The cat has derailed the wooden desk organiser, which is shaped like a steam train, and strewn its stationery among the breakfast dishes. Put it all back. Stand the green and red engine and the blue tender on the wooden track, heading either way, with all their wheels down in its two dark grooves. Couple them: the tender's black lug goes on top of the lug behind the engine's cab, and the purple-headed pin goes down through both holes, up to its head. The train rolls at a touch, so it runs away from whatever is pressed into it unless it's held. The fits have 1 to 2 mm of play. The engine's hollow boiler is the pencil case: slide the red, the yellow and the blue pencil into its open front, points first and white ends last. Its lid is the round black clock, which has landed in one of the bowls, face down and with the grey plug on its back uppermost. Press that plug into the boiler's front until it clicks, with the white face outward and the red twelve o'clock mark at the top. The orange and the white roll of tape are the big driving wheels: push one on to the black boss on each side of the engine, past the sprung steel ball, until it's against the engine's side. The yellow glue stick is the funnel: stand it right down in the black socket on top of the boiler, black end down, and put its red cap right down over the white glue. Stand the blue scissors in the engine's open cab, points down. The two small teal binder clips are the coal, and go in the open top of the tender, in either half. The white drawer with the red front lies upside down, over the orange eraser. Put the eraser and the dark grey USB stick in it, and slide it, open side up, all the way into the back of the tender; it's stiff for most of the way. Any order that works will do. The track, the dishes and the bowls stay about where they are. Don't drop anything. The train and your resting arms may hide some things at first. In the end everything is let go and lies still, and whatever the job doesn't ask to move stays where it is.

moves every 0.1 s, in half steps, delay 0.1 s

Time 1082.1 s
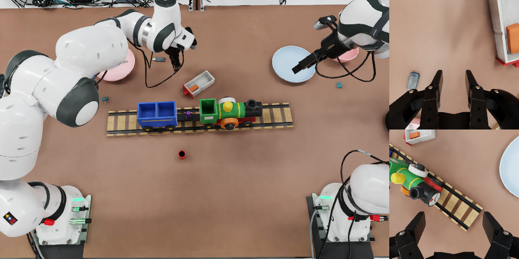C569 R591701386455589499575539553083e628593277 L474746422500600500532500405038e415632327

L417516585500550502500
L431526577500544502500
L455526558498532502500
L476524542498524502500
L494514524498514504500
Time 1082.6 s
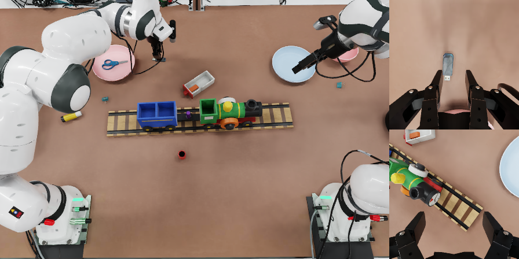C569 R591701386455589499575539553083e628593277 L456747437501600501502501400038e407635336

L504508512498508504500
L508502504498506504500
L506500502
hold
hold
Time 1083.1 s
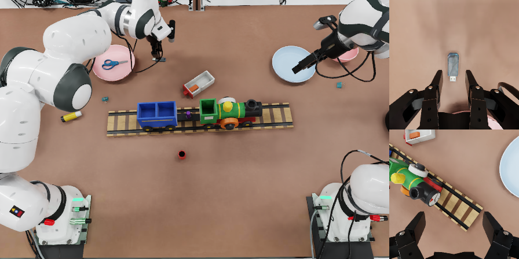C569 R591701386455589499575539553083e628593277 L455749440501600500497500400038e406638338

hold
L502502504
L500504502
L500502502
hold
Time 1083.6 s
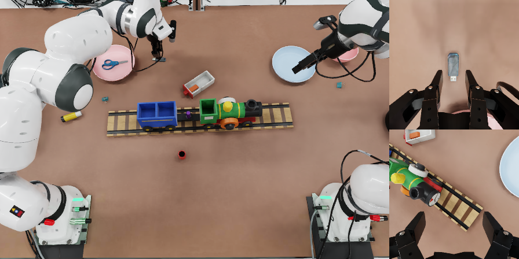C569 R591701386455589499575539553083e628593277 L455749440500600500495500400038e407639338

hold
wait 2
L500508498
L498516498
L498528498
L498538498
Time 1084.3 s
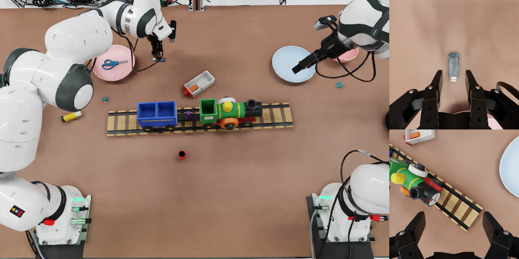C569 R591701386455589499575539553083e628593277 L455750440500600499495499400038e406640339

L500542500
L502542504
L502534508
L504526510
L504520510
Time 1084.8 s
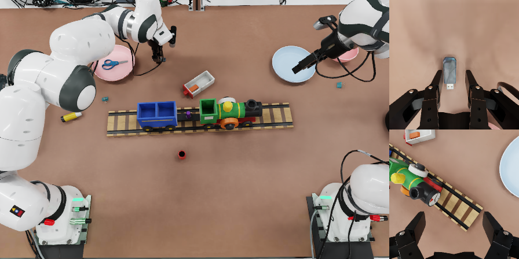C569 R591701386455589499575539553083e628593277 L454756439499600498495498400038e407643340

L504516510
L504512510
L504512510
L504508510
L504506510
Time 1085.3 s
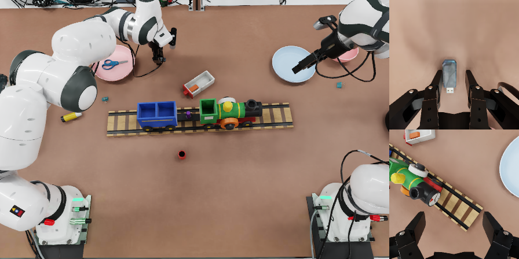C569 R591701386455589499575539553083e628593277 L454759439499600498495498400038e407644340

L504506510
L504504510
L502504508
L502504504
L500502502502498500461
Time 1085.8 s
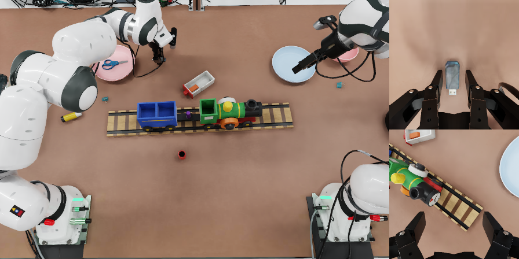C569 R591701386455589499575539553083e628593277 L455759440500600499495499400038e407645340

L500502500500498500461
L500502498500498500463
L498504496500498500479
L498504496500498500480
L498504496500500500480
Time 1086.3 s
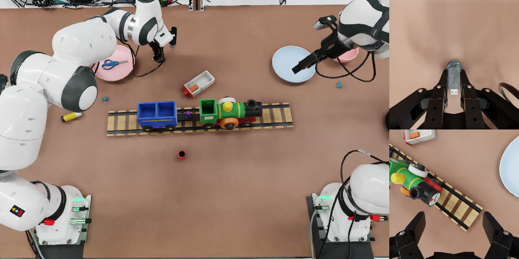C569 R591701386455589499575539553083e628593277 L455759441500600500496500400020e407645340

L498504496
L498504496
L498504496
L498504496
L498504496
L498504496
L498504496
L498504496
L498504496
L498504496
L498504496
L498504496
L498504496
L498504496
L498504496
L498504496
L498504496
L498490496
L498478496
L506456492500498500490
L512434486500494500490
L542426470498484500490
L566424453498474502490
L595430429496464504490
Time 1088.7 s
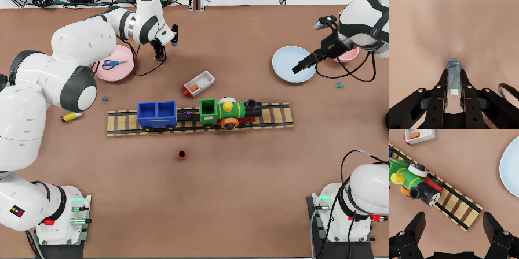C569 R591701386455589499575539553083e628593277 L458756440501600501501501400020e408643339

L615436413496456504490
L623440407494454506490
L621440409494452506490
L607440421496454506490
L597440435496456504490
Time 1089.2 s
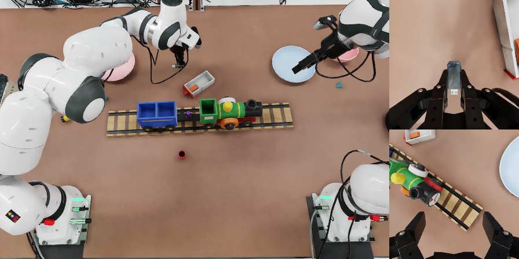C569 R591701386455589499575539553083e628593277 L481750425501600499529499404020e416641333

L587442443496460504490
L583446449496462504490
L576452457496466502490
L574460461498470502490
L566476467498474502490
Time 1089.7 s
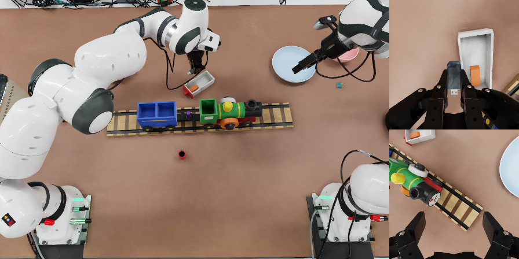C569 R591701386455589499575539553083e628593277 L498743414499600499552500414020e423641327

L562490471496478500490
L546510480496484500490
L532524488496490500490
L520526494496494500490
L514522498
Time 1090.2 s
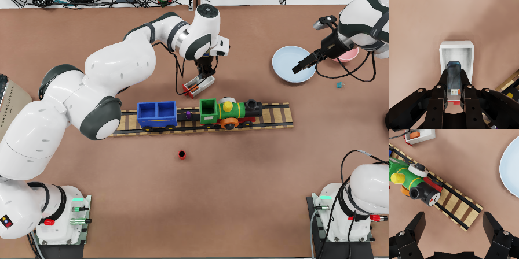C569 R591701386455589499575539553083e628593277 L505746409497600499561501421020e427646326

L516506500
L518490502
L520480502
L520476502
L518478502
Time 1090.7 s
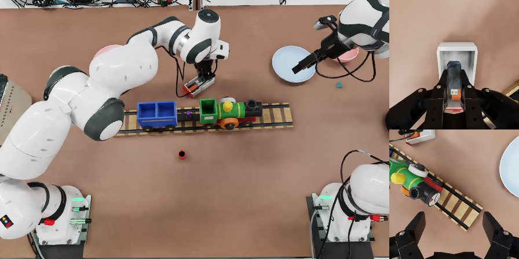C569 R591701386455589499575539553083e628593277 L505751409496600498561501421020e428649326

L516480500
L512482500
L508490496
L504496496
hold
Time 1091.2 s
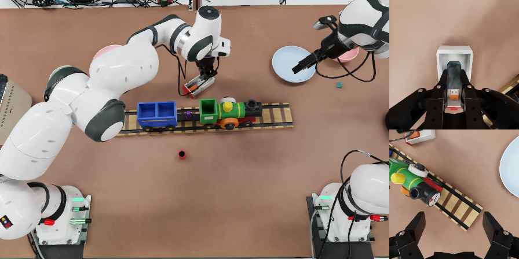C569 R591701386455589499575539553083e628593277 L507748410498600498563499422020e428649326

L498504500
L496502502
L496500502
hold
hold
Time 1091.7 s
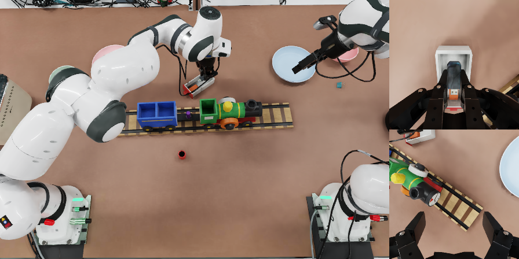C569 R591701386455589499575539553083e628593277 L507748409498600498562500422020e429650326

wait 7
L500498496
L502500496
L502500498
L504502498
L504506500
L506508502
L508510504
L508520504
L508530506500498498490
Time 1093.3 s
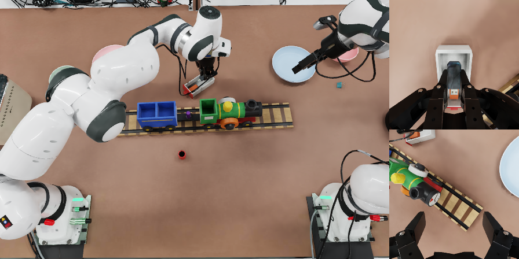C569 R591701386455589499575539553083e628593277 L507748409498600497562499421020e428650326

L508538506
L508542506
L510538508
L512532510
L512522512
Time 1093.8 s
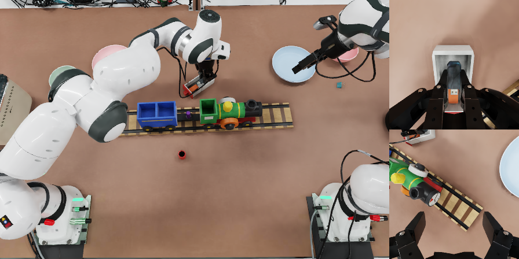C569 R591701386455589499575539553083e628593277 L506753408497600495562498422020e429652327

L512516512
L512512512
L514510512
L514510512
L512510512
L510512510
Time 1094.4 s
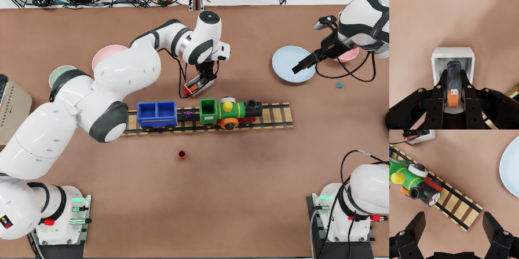C569 R591701386455589499575539553083e628593277 L507754409497600496562498422020e429653327

L506510506
L504506504
hold
hold
L500496498
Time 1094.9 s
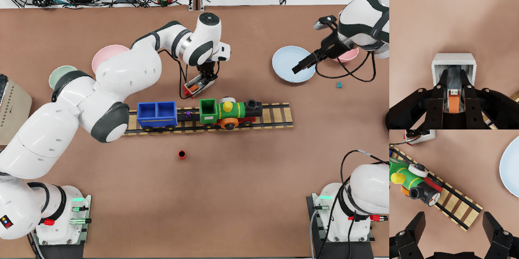C569 R591701386455589499575539553083e628593277 L508756410499600497562498422020e429655327

L498496498
L498498498
L498498498
L498498498
L498498498
L498498498
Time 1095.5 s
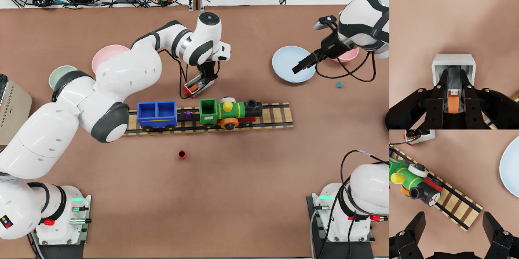C569 R591701386455589499575539553083e628593277 L508755410499600497563498422020e429655327

L496498498
L496498498498500502514
L496498498498500502505
L496498498498500502505
hold
hold
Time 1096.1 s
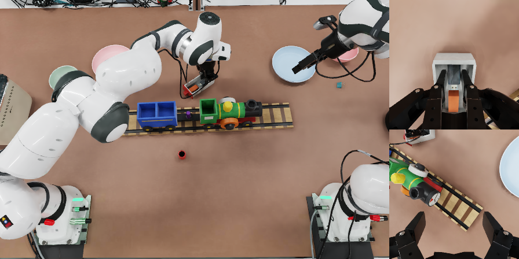C569 R591701386455589499575539553083e628593277 L508755410499600497563498422026e429655327

hold
hold
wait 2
L502504500
L502488502
L502472502
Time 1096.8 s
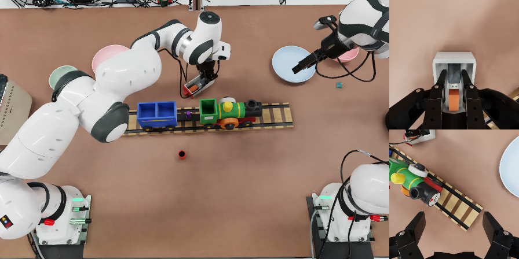C569 R591701386455589499575539553083e628593277 L508755410498600496563498422025e429655327

L500444502502500498500
L498420500
L482396486504500494500
L466378474508500492500
L442394453510500488540
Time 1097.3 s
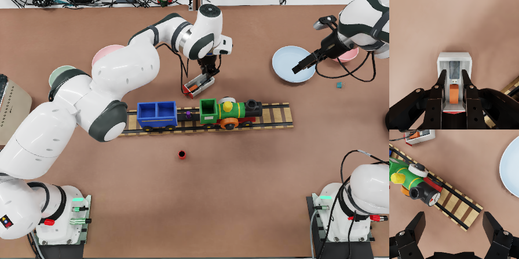C569 R591701386455589499575539553083e628593277 L509746412501600498563498422025e428650326

L425416435512502484540
L407468417514504484540
L397510405516506482540
L401554407514506484527
L411582413512506486515
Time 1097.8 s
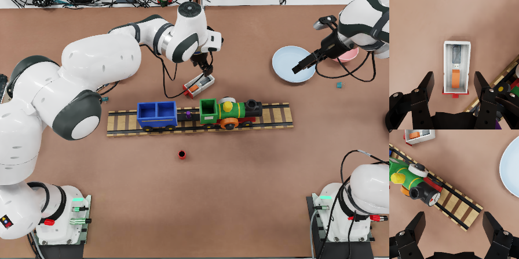C569 R591701386455589499575539553083e628593277 L502736408512599508564499423072e420628319

L429574429508504488500
L449556447506504490500
L462522464504504494500
L474498476502504494500
L480484482502504496500
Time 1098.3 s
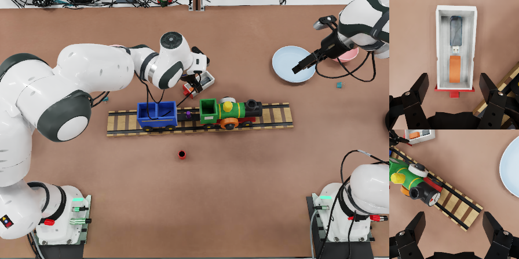C569 R591701386455589499575539553083e628593277 L494750399517598513564499423080e417622317

L482480484502504496500
L482480484
L482482484
L480488480
L478496480
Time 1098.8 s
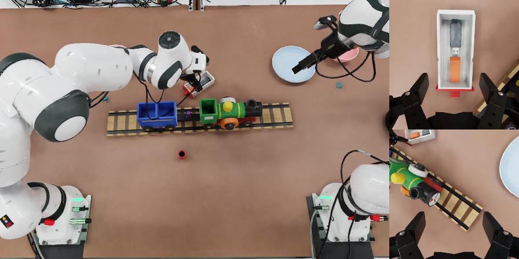C569 R591701386455589499575539553083e628593277 L494748400519597514563499422080e416621316

L480506482
L486512488
L494512494
L500510500
L504504504
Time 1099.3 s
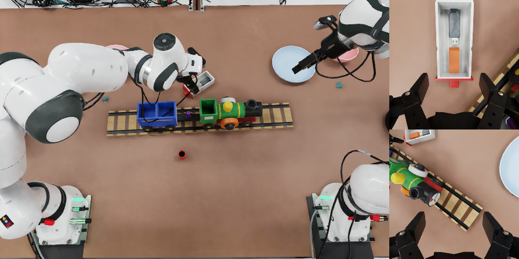C569 R591701386455589499575539553083e628593277 L491748397519597513562499422080e415618315

L506502506
L506502506
L506502506
L506502506
L506502506
L506502506
L504504504
L504506502
L502508502
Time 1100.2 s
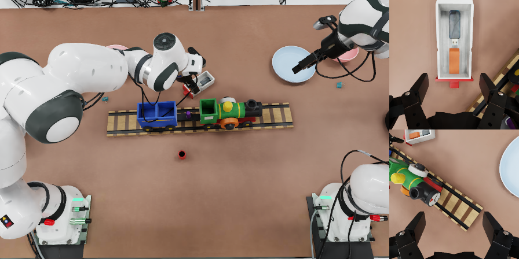C569 R591701386455589499575539553083e628593277 L491747397519597513562499422080e415618315

L502506502
L502506502
hold
hold
hold
hold
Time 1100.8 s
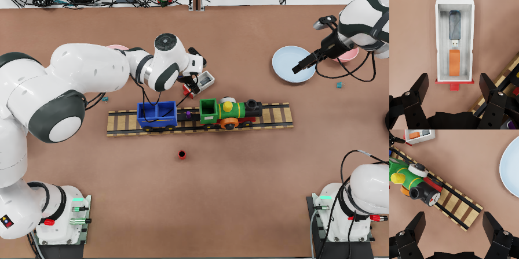C569 R591701386455589499575539553083e628593277 L492748398519597513562499422080e415619315

hold
L500508498
L500518498
L504530500
L506540502
L510542506
L512540510
L512532512
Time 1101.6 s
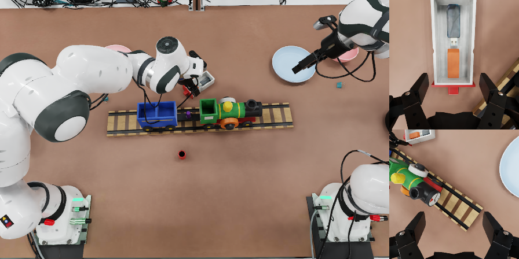C569 R591701386455589499575539553083e628593277 L492753397518598512562498422080e417622317

L510524512
L508516510
L506512508
L504506506
L504502506
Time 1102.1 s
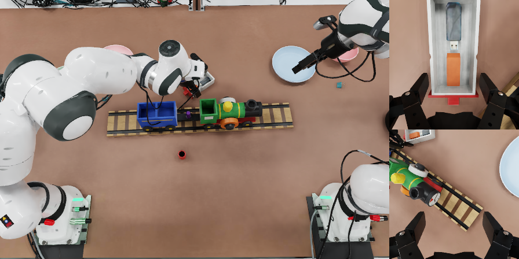C569 R591701386455589499575539553083e628593277 L493758398518598512562499422080e419625318

L504500506
L504500504
L504500504
L502502504
hold
hold
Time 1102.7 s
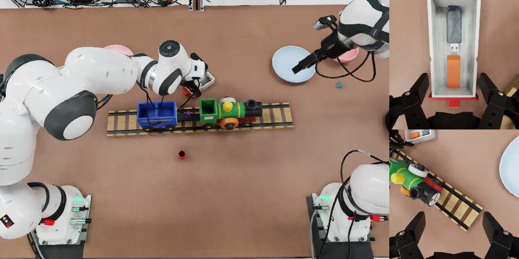C569 R591701386455589499575539553083e628593277 L493758398518597513562499422080e419625319

hold
hold
L500498498500502500460
L500498498500502500460
L500498498500502500460
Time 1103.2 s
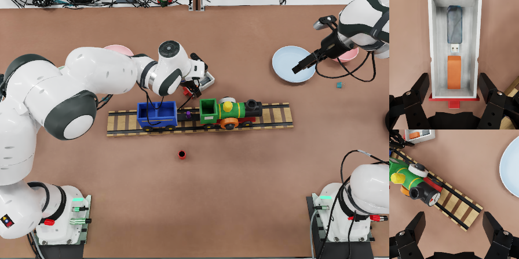C569 R591701386455589499575539553083e628593277 L493758398519597513563498422070e419626319

L498498500500502500460
L498498500500500500460
L498498500500500500460
L498498500500500500460
hold
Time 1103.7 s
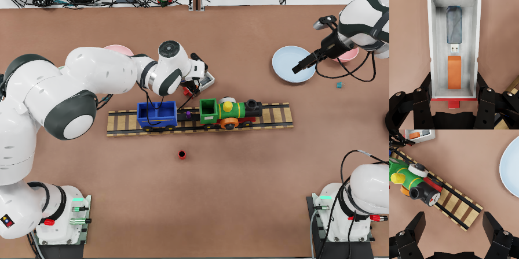C569 R591701386455589499575539553083e628593277 L493758399519597513562498422061e418625319

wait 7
R490506494502498500500 L500484498
R480514488502494498500 L500470498
R456534474510482498500 L498442498
R434554461516468496500 L498416496
R422570451526450494500 L488388492500504502490
R417576445534436494500 L478372486498508502490
R421572447536428494500 L458348476498514504490
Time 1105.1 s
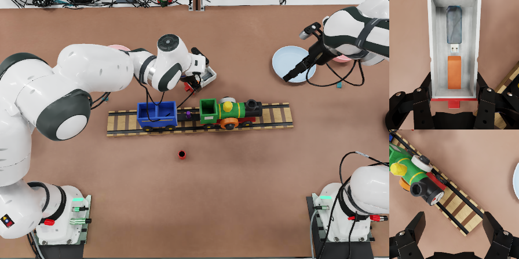C569 R582707381458591496565533568083e627593278 L495748400521597514561498421061e416621317

R426566451536426496500 L440334469498520506490
R440554459532436496500 L418328457500526506490
R452548468528444498500 L402330449500530506490
R462540474524454498500 L379348437500532506490
R468538476520458500500 L365364431500534506490
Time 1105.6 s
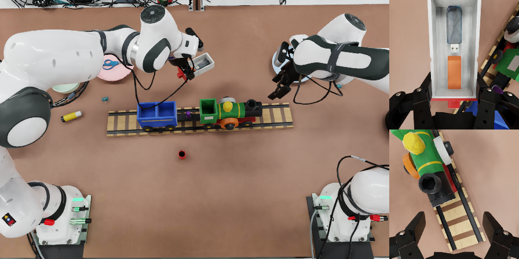C569 R568718373463593496530516594083e625593280 L488719397523597511550498413061e403607307

R468536476520462500500 L349390423500536504490
R468538476518462498500 L341408414500538502490
R468536476516468498500 L335434408500536500490
R470536476514472498500 L333452404500536500490
R474536476514476498500 L339474406500530498490
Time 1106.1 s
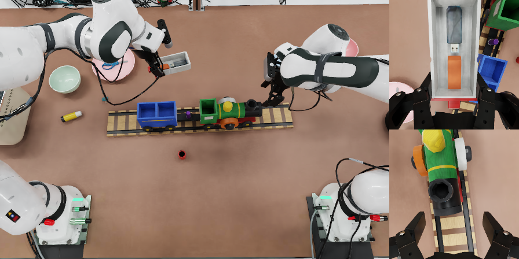C569 R561723369465594496506507600083e624594283 L463701387524597506527500404061e384595290

R476536478512480498500 L347488410500528498490
R478536478510486498500 L359504415500522496490
R478538478508490500500 L369514419498520496490
R484538482506492500500 L383524427498514496490
R488538486506494500500 L395530433498510496490
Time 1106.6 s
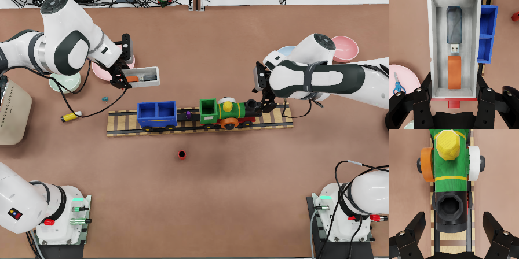C569 R554728365466594496496502600083e622594287 L436701375524597503509501400061e369592274

R492540490506496500500 L407536439500506496490
R492540494 L413542445
R494542494 L422546453
R494540494 L430548459
R494540496 L440550463
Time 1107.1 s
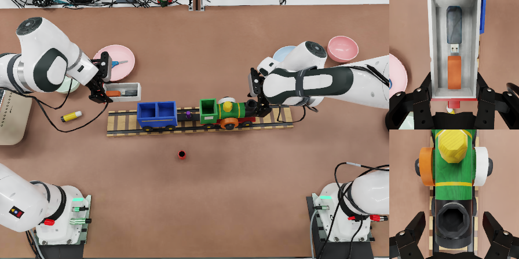C569 R551734364467594497494501600083e621596292 L419711366525597500505499400061e363592267

R494538496 L446552467
R494532498 L452554472
R494526498 L458558474
R496516500 L464562480
R498508502 L468568482
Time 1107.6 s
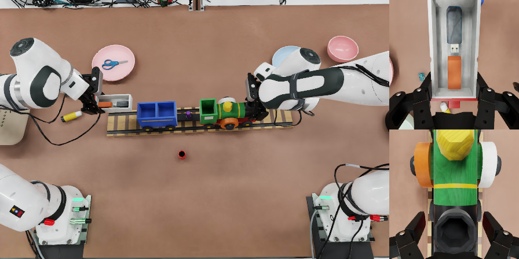C569 R550740364467594497494502600083e620597298 L409723361525597501505500400061e361592267

L472576488
L476584490
L482590494
L484594496
R504502496 L492592498
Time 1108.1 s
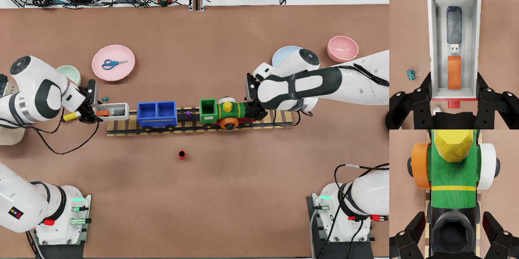C569 R550741364466594498493500600083e619598299 L404735358528596503506501400061e363592273

R506502496 L500588500496500506490
R506502496 L520566504498500506490
R506502496 L536546510498500506490
R504500498 L544524516
L544512518
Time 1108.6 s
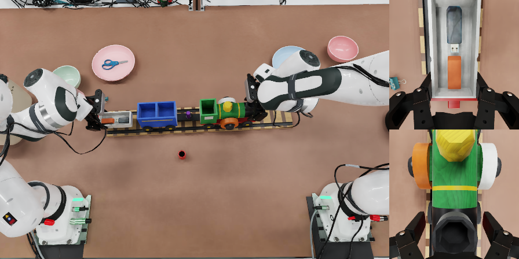C569 R550741364466594498493500600083e619598299 L406748356527596501505500400061e372593286

L532506516
L520504512
L510504510
L506504508
L506504508
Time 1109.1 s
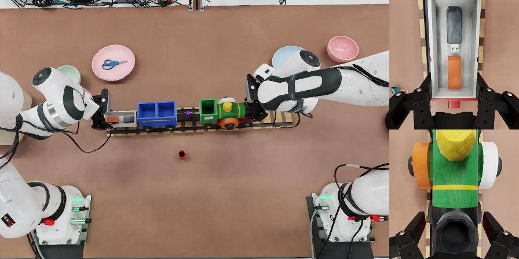C569 R550741364466594498494500600083e619598299 L410748357527596501504500400061e376593289

L506504508
L504504506
L502504504
hold
hold
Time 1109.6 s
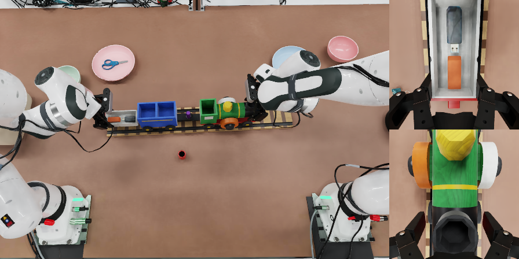C569 R550741364466594498494500600083e619598299 L411749358526597501505500400061e377594290

hold
L498496498
L500496498
L500496498
L502496498
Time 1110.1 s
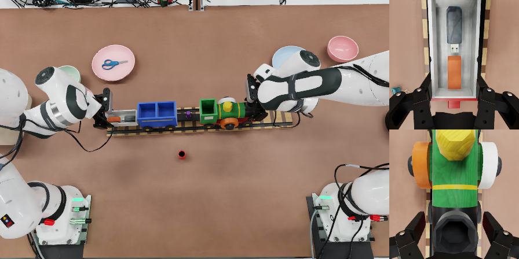C569 R550741364466594498494500600083e619598299 L411749358526597501506500400061e378594290

L502496498
L502496498
L502496498
L500496498
L500496498
R502502498 L502496498
R504504498 L502496498
R504504498498500500460 L504496498
R504504498498500500460 L506496498500502498490
R502502500498500500460 L512496498
R502502500498500500460 L516496498
